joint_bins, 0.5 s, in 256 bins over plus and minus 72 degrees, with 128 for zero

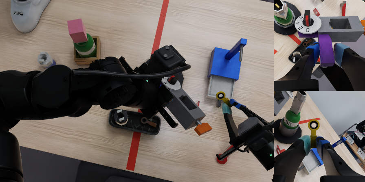R joints -28 73 -13 106 13 0 30, 252 -165 227, 75 57 -34, 65 -57 50, 10. L joints -57 -28 60 116 -71 27 75, 235 -19 262, 9 -44 -89, -66 -70 28, 18. Camera 128 11 821, 19 4 -98, 19 -98 0

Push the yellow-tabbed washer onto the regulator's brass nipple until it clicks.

164 126 117 119 82 142 148 0 127 128 129 128 127 128 127 0
